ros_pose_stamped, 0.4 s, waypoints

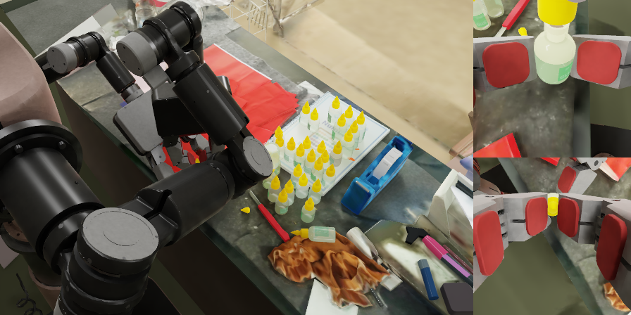R 329 -117 135, 7 11 -99, 86 -52 0, 12. L 334 -137 60, 12 -80 -59, -99 -15 1, 0. Camera -62 -719 986, 42 50 -76, 76 -64 0
right_pose: {position: {x: 0.3287, y: -0.1166, z: 0.1351}, orientation: {x: -0.869, y: -0.490, z: -0.059, w: 0.033}}
right_gripper: {position: 0.0123}
left_pose: {position: {x: 0.3341, y: -0.1367, z: 0.0598}, orientation: {x: 0.678, y: -0.580, z: 0.340, w: 0.297}}
left_gripper: {position: 0.0000}

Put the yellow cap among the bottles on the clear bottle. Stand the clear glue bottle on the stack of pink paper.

right_pose: {position: {x: 0.3282, y: -0.1165, z: 0.1315}, orientation: {x: -0.868, y: -0.491, z: -0.061, w: 0.034}}
right_gripper: {position: 0.0121}
left_pose: {position: {x: 0.3341, y: -0.1367, z: 0.0598}, orientation: {x: 0.678, y: -0.580, z: 0.341, w: 0.297}}
